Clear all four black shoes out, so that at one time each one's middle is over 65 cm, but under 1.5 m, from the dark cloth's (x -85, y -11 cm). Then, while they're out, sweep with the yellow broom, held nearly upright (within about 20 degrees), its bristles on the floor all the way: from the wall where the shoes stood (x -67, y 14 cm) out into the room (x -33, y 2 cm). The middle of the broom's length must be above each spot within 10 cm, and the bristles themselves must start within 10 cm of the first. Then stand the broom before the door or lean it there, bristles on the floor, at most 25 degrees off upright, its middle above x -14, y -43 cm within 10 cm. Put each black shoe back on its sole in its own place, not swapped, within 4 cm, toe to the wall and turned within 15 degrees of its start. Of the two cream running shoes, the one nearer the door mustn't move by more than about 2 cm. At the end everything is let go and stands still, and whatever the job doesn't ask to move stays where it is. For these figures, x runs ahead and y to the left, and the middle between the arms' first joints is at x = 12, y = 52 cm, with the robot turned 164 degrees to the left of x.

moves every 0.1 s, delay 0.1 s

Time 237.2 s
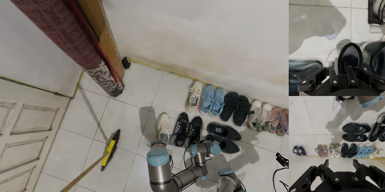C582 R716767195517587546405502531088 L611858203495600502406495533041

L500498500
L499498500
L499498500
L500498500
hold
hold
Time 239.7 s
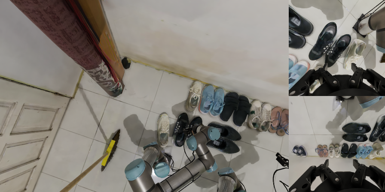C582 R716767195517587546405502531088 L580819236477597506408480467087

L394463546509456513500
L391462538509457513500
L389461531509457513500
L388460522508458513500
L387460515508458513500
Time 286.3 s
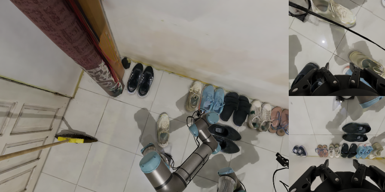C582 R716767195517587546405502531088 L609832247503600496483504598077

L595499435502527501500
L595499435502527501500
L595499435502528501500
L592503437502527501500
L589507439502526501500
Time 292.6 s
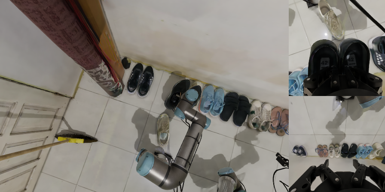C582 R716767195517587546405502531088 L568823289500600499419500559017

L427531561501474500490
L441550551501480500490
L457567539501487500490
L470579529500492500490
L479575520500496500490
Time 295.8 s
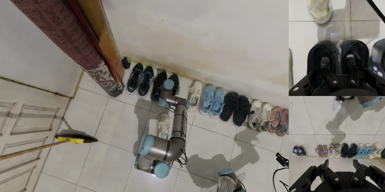C582 R716767195517587546405502531088 L541859312500600500406500534074

L496416498502500499514
L493406494503500499514
L480404484508499497514
L470405474513499495514
L460408466517499494500
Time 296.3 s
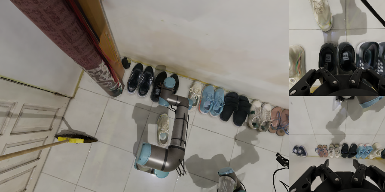C582 R716767195517587546405502531088 L539835311501600503406500534086

L453411459520499493500
L451416458521499493500
L450419457521499493500
L457432463518500494500
L465443469515500495500
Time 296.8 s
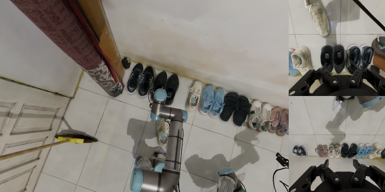C582 R716767195517587546405502531088 L526809300507597522405500533087

L476461478510500496500
L485476486506500498500
L492486492504500499500
L496493496
L499496498
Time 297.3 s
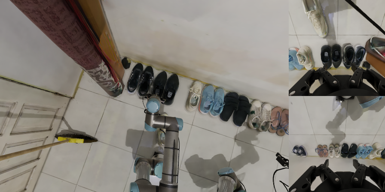C582 R716767195517587546405502531088 L519798294511594532405500533087

L500497499
L500498500
hold
hold
hold
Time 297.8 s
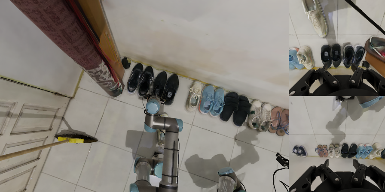C582 R716767195517587546405502531088 L518797293511594533405500533087

hold
hold
hold
hold
hold
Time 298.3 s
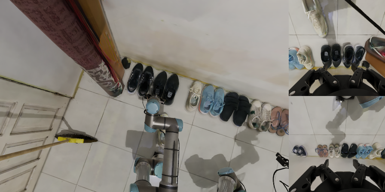C582 R716767195517587546405502531088 L518797294511594533405500533087

hold
hold
hold
hold
hold
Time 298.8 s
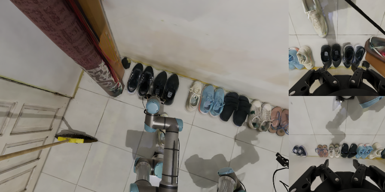C582 R716767195517587546405502531088 L519797294511594533405500533087

done
